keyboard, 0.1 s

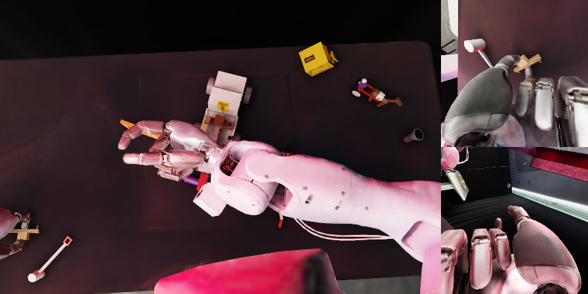R -152 617 120, -91 -29 -28, 40 -68 -61, 30, tips -52 -69 199, -48 -107 199, -28 -75 101, -8 -76 93, 11 -84 84. L -468 931 -16, 1 99 -17, 1 17 99, 22, tips -47 80 194, -46 111 193, -28 79 97, -7 80 91, 12 87 82. Camera 946, 0 98 20, 100 0 0

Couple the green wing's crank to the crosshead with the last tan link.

R> a3 s1 k4 e1 L> x22
